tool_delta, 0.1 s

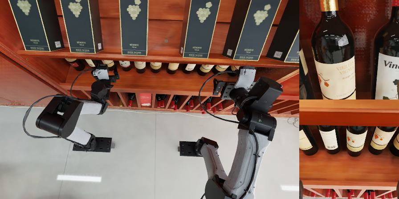R 337 533 272, 1 55 84, 100 1 -2, 98. L -229 670 434, -1 -2 100, 100 0 1, 90. Camera 837, 1 94 33, 100 -1 0

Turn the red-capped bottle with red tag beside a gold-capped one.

R500500500 L491476494497498500501
